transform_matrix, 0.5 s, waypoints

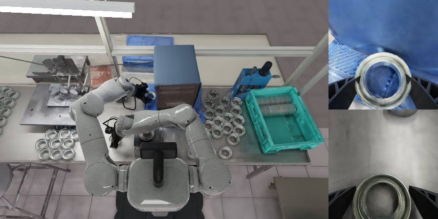R 304 280 24, 4 47 -88, 100 -9 0, 79. L 580 72 86, 27 -58 -77, -91 -42 0, 68. Camera -155 -14 1159, 51 -1 -86, 0 -100 1
right matrix: 0.083 0.996 0.043 0.304 0.880 -0.093 0.465 0.280 0.467 -0.001 -0.884 0.024; gripper: 0.079
left matrix: 0.327 -0.906 0.270 0.580 -0.697 -0.424 -0.578 0.072 0.638 0.000 -0.770 0.086; gripper: 0.068

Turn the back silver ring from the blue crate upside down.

right matrix: 0.084 0.996 0.039 0.304 0.881 -0.093 0.465 0.279 0.466 -0.004 -0.885 0.040; gripper: 0.080
left matrix: 0.328 -0.905 0.270 0.580 -0.694 -0.425 -0.582 0.072 0.641 0.004 -0.767 0.101; gripper: 0.056
